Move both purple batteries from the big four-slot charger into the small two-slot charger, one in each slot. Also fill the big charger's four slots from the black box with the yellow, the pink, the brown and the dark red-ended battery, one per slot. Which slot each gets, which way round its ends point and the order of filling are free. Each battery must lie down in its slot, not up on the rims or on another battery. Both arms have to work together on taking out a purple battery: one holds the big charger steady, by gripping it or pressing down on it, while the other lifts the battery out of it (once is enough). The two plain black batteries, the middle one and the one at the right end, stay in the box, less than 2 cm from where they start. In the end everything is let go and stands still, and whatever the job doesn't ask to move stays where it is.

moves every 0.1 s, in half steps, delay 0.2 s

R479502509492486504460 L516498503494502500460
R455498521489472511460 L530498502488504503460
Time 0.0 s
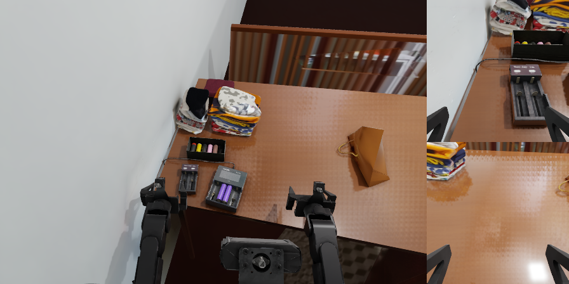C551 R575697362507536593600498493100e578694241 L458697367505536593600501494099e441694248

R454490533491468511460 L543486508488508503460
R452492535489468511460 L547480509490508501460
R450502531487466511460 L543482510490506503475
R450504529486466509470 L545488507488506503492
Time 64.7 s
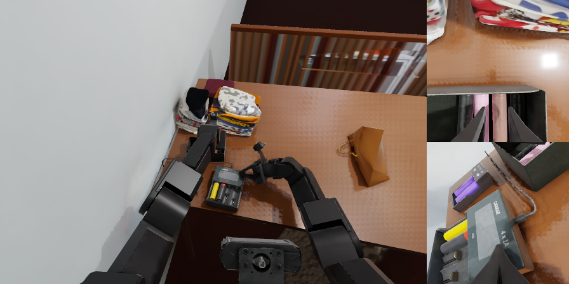C551 R521708384413546516542553574000e583672306 L498708419510590543599495486022e458656330

R513544477490502495500 L505504510
R513544477490502495500 L503500510
R513544477490500495500 L502494506
R513544477490500495500 L502490506
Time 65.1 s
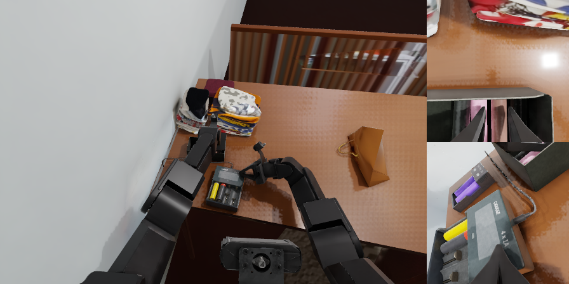C551 R521708384413546516542553574000e583672306 L499711420510590543599495486022e459656331

R513544477490502495500 L504488506e496490506
R513544477490502495500 L504488506
R513544477490500495500 L493486510
R513544477490502495500 L498488508
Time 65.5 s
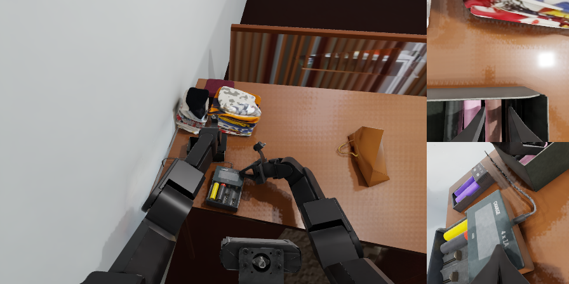C551 R521708384413546516542553574000e583672306 L500712419512590542599493486022e459655331

R513544477490502495500 L498494504
R513544477490500495500
R513544477490500495500
R513544477490502495500
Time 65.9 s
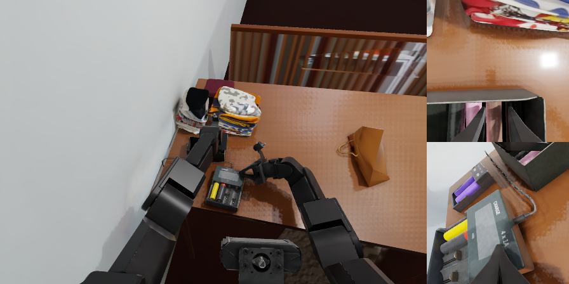C551 R521708384413546516542553574000e583672306 L500711420511590543599495485022e459654332

R513544477490502495500
R513544477490500495500 L498500504500498500500
R513544477490500495500 L494504506
R513544477490502495500 L494506504500496500500
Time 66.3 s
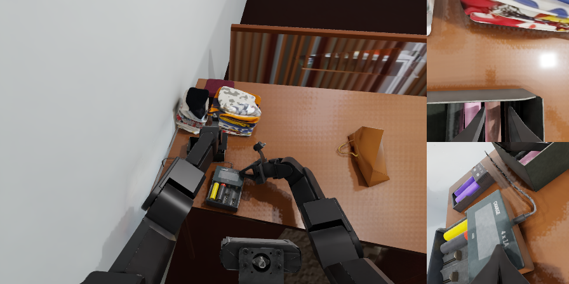C551 R521708384413546516542553574000e583672306 L500711420512589543599494485022e460654332

R513544477490502495500 L492514500
R513544477490500495500 L496520498
R513544477490500495500 L496522498
R513544477490502495500 L500518496
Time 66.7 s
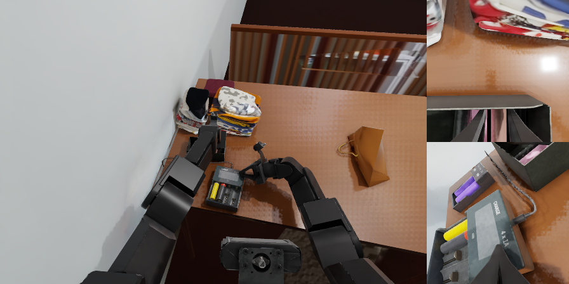C551 R521708384413546516542553574000e583672306 L498711422510589545599495487022e460653332

R513544477490502495500 L508518494
R513544477490500495500 L510522493
R513544477490500495500 L510526491
R513546477490502495500 L505526488494500498500
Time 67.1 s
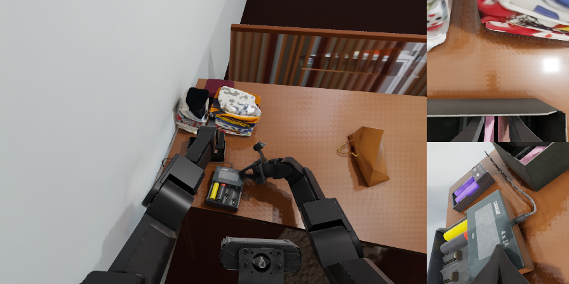C551 R521708384413546516542553574000e583672306 L497712423509588546599496488022e460652333

R513544477490502495500 L505522486494500498500
R513544477490500495500 L503524484494498498500
R513544477490500495500 L503522486494498498500
R513544477490502495500 L505522486494500498500
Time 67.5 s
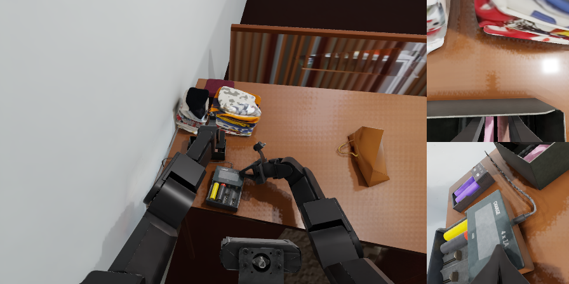C551 R521708384413546516542553574000e583672306 L498712424510588546599495488022e461650334

R513544477490502495500 L505522486
R513544477490502495500 L503522486
R513544477490500495500 L503522486
R513544477490500495500 L505508484
R513544477490502495500 L505494482
R513544477490502495500 L507498488
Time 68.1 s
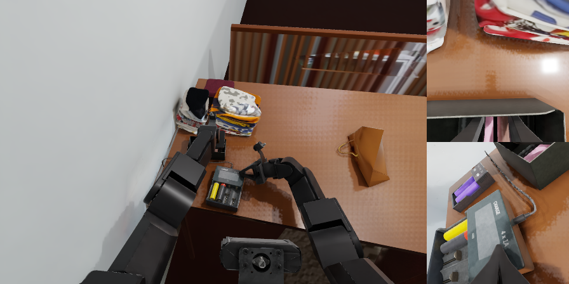C551 R521708384413546516542553574000e583672306 L498712424510588546599495488022e461650334

R513546477490500495500 L510500499
R513544477490500495500 L500504502
R513544477490502495500 L496510500
R513544477490502495500 L496510500
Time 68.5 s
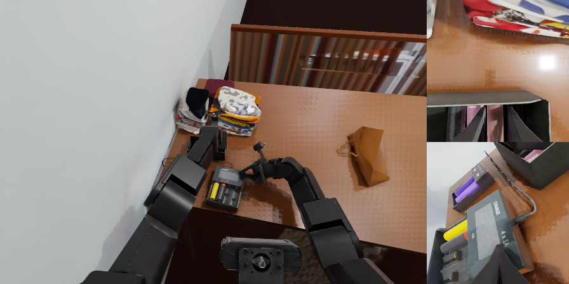C551 R521708384413546516542553574000e583672306 L500712422511589543599493488022e461652333

R513544477490502495500 L494512500
R513544477490502495500 L496516498
R513544477490500495500 L498520494
R513544477490500495500 L498518492
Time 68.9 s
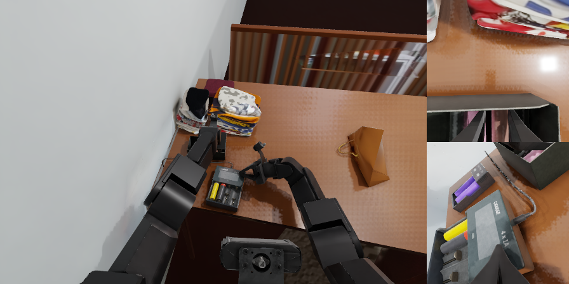C551 R521708384413546516542553574000e583672306 L499713423511589545599494488022e461652333

R513546477490502495500 L498514492
R513546477490502495500 L500510494
R513544477490500495500 L500508496
R513546477490500495500 L502506496
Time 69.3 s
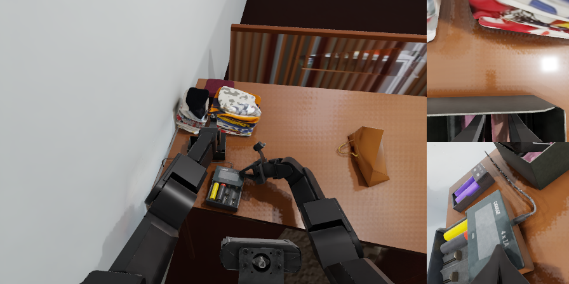C551 R521708384413546516542553574000e583672306 L499714423510589545599494488022e462651334

R513544479490502495500 L502504496
R513544479488502495500 L504502498
R513544477488500495500 L504502498
R513544479490502495500 L504502498
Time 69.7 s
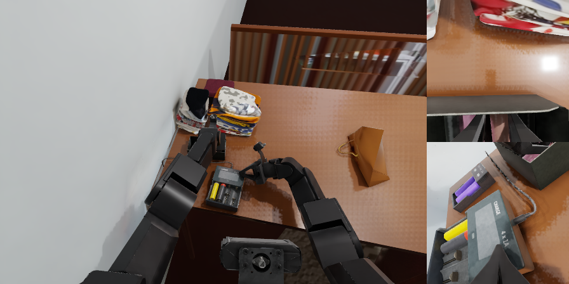C551 R521708384413546516542553574000e583672306 L498714423510589544599494488022e462651334

R513544479490502495500
R513544479490502495500
R513544479490502495500
R513546477490502495500
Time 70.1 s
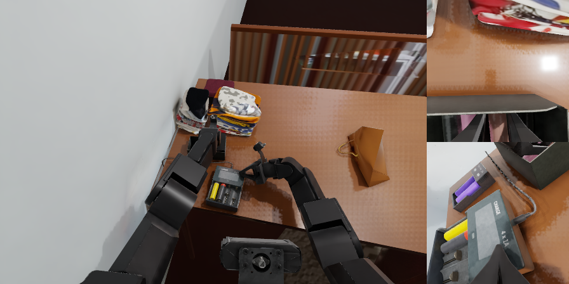C551 R521708384413546516542553574000e583672306 L499715422511589544599494488022e462651334

R513546477490502495500 L500500500500500500478
R513544479490502495500 L500500500500500500478
R513544479490502495500 L500500500500500500484
R513546477490502495500 L500498500500500500484
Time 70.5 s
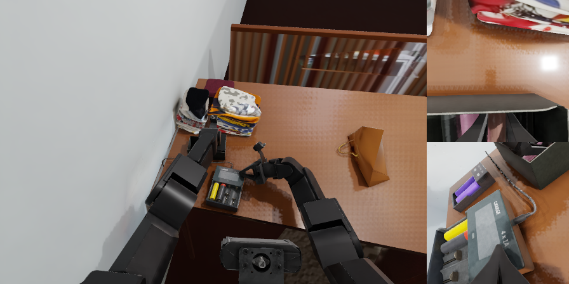C551 R521708384413546516542553574000e583672306 L499715422511589544599494488017e462651334

R513544477490502495500 L500500502500500500484
R513544477490502495500 L498500500
R513544477490502495500
R513546477490500495500 L498484504504500500490
R513544477490502495500 L496470506508500500490
R513546479490502495500 L498440508518502499490
R513544479490500495500 L491418511522500501490
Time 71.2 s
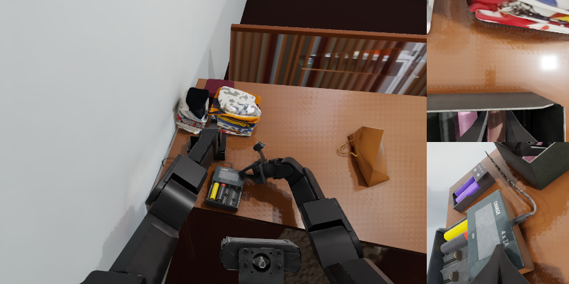C551 R521708384413546516542553574000e583672306 L500714421511589544599493488017e461652333

R513544479490500495500 L487406513526500498490
R513546479488502495500 L495400512526502498490
R513544479488502495500 L511428481524506499490
R513544477488502495500 L519460451520508501490
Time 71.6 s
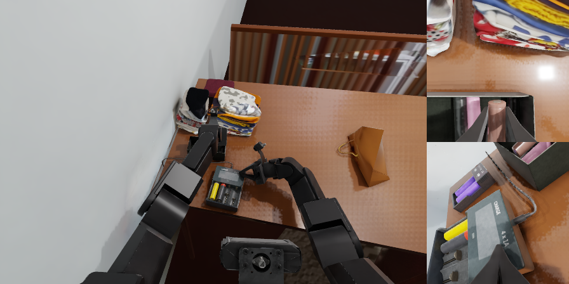C551 R521708384413546516541553574000e583672306 L500703422512585552599493489017e457657329

R513544479488502495500 L524488430514508501490
R513544479490502495500 L524492432516508501490
R513544479490502495500 L524478438520510499490
R513544479490502495500 L524478438518510499490
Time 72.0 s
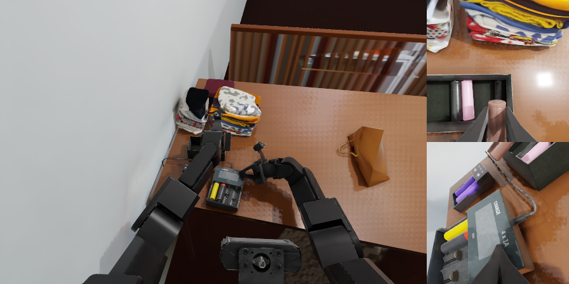C551 R521708384413546516542553574000e583672306 L504696412514578561599494485017e452667321

R513544477490502495500 L522490435518508501490
R513546477490502495500 L524498432520508501490
R513544479490502495500 L522502437518510501490
R513544479490502495500 L518506439516510501490
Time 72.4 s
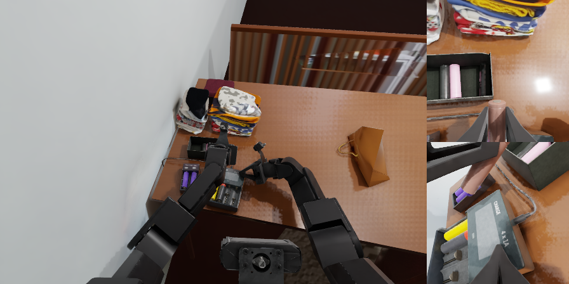C551 R521708384413546516542553574000e583672306 L509694399518570569598496480017e449675312

R513546477490502495500 L511504447516506501490
R513544477490502495500 L511508451514506501490
R513544477490502495500 L510508459512506501490
R513544477490502495500 L503500478506504502490
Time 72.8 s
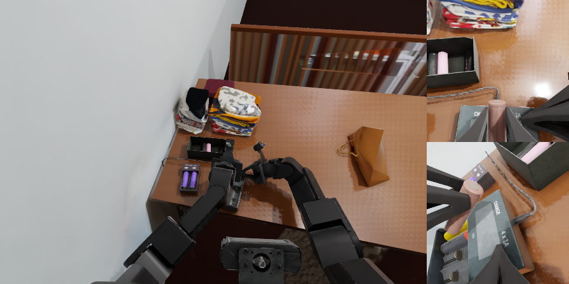C551 R521708384413546516542553574000e583672306 L513697388521563575597498475017e447682303

R513544477490502495500 L493502486506502502490
R513544477490502495500 L491504488508500500490
R513544477490502495500 L489512483
R513544477490502495500 L491516483504500502490
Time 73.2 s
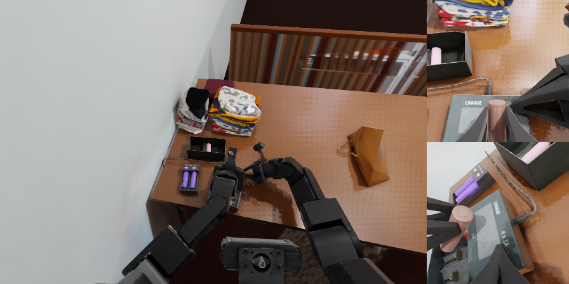C551 R521708384413546516542553574000e583672306 L515698383523559577596498473017e447684298

R513544477490502495500 L491506488506500502490
R513546477490502495500 L493506488
R513544479490502495500 L493506488506502502490
R513544479490502495500 L491506490506502502490
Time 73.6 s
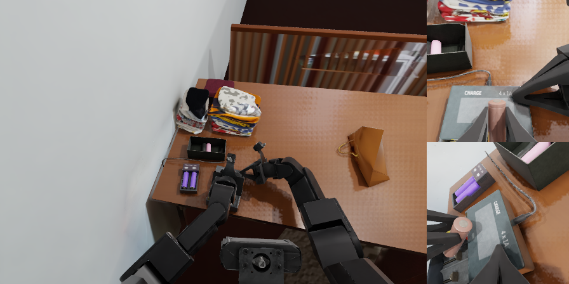C551 R521708384413546516542553574000e583672306 L514701380523558578596498473017e446686295

R513546477490500495500 L492504492
R513544477490500495500 L494498498
R513546479490502495500 L496494500
R513546479490502495500 L496494500
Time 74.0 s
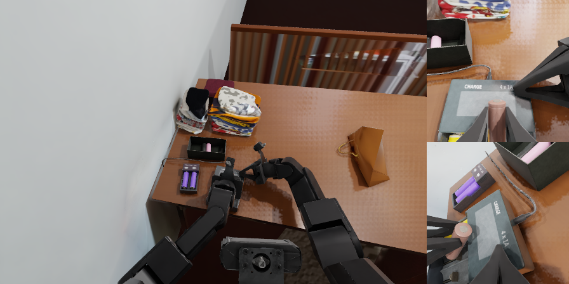C551 R521708384413546516542553574000e583672306 L513702379523556579596498473017e445687293

R513544477490500493500 L496494500
R513546477488500493500 L496494500
R513544479490502495500 L496496500
R511544479490502495500
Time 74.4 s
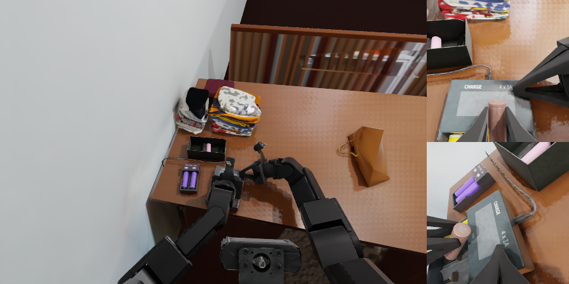C551 R521708384413546516542553574000e583672306 L513702379524556579596498473017e445687293

R513546477490502495500
R513544477490502495500
R513546477488502495500
R513544477490502495500 L498512498
R513544477490502495500 L498524494498500502490
R513544477490502495500 L493538484488500505490
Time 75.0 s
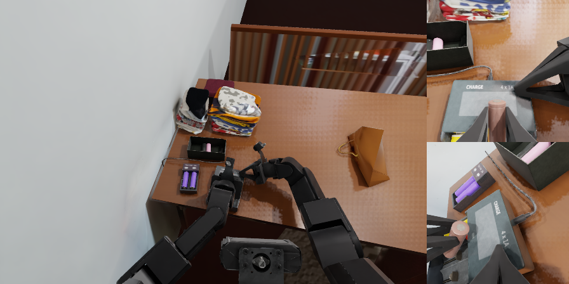C551 R521708384413546516542553574000e583672306 L513702379524555580596499472017e444687292

R513544477490502495500 L491542477482500507490
R513544477490502495500 L489536477477500509490
R513544477490502495500 L490532473473500510490
R513544477490502495500 L492522474476500507490
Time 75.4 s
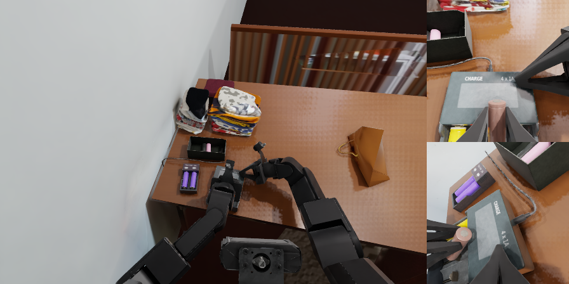C551 R521708384413546516542553574000e583672306 L512706376522561576596500472017e443687292

R513544477490502495500 L490522475478500507490
R513544477490502495500 L491520479484500505490
R513544477490502495500 L499520484482500505490
R513544477490502495500 L505522486478500507490
